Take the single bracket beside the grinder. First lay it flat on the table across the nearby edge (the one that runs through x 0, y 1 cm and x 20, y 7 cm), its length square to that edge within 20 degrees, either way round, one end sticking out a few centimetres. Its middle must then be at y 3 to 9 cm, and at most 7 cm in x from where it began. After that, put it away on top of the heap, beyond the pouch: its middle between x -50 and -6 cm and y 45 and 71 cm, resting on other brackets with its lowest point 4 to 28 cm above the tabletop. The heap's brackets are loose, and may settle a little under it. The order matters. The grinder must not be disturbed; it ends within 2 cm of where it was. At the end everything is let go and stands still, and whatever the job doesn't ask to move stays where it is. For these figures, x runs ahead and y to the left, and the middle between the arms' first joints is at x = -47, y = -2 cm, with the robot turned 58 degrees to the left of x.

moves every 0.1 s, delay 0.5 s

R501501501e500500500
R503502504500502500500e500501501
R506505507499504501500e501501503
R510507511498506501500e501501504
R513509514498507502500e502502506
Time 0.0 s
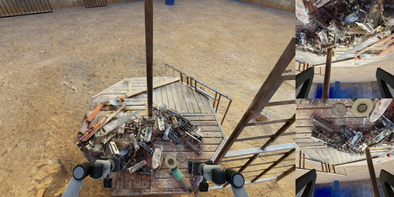C545 R573718333496581559400496500089e613717247 L454719337509582556400504509089e406717256

R516512517497509502500e502502507
R518514519496511502500e502502508
R520516520496511502500e502502509
R521519521496512501500e502503509
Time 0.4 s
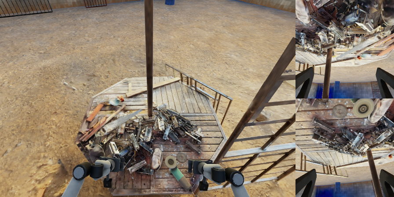C545 R574720334497582557400495503089e614717248 L454719337509582556400504509089e406717256

R521522521495513502500e502504510
R520524520495513501500e502504510
R520526519495513500500e502504510
R518528517494512500500e502504511
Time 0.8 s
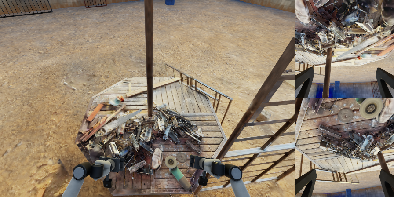C545 R582728342502586551402492518089e615718251 L454719337509582556400504509089e406717256

R517530515494512500500e501503512
R515529515494512499500e501503512
R512531513494511499500e501503513
R510530510494510497500e500503512
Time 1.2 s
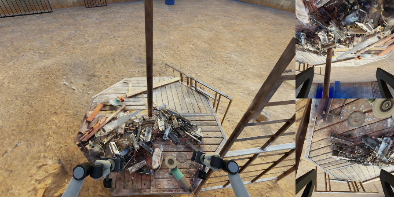C545 R591740349508591541407492536089e616719255 L454719337509582556400504509089e406717256

R507530508495510497500e500503511
R504529506495508497500e500502511
R502527505495507496500e499501511
R500526503496506496500e499501511
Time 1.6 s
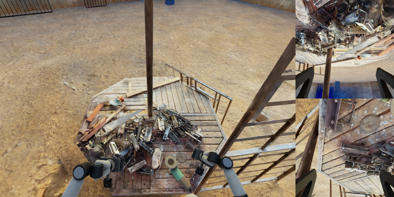C545 R597756353514595527415498552089e617721260 L454719337509582556400504509089e406717256

R499523502496505495500e499501510
R497521501497504496500e498501510
R497518501498504496500e498500509
R497515501498503495500e498500508
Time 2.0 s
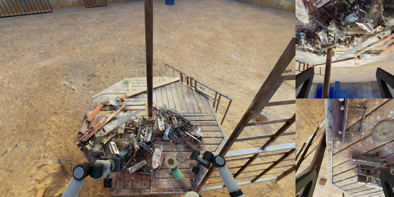C545 R599771354521597514422508562089e617721264 L454719337509582556400504509089e406717256

R495514499498502496500e498500507
R496510500499502496500e499500506
R496508500500501497500e499499505
R496506500500501498500e499500504
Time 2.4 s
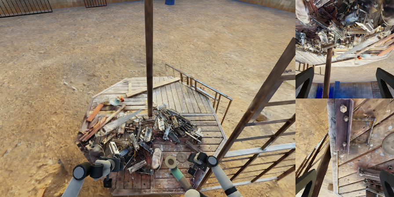C545 R598781353527596505426517565089e617722268 L454719337509582556400504509089e406717256

R497503502e499500503
R498500503501500499500e499500502
R499498504e499500501
R499498504
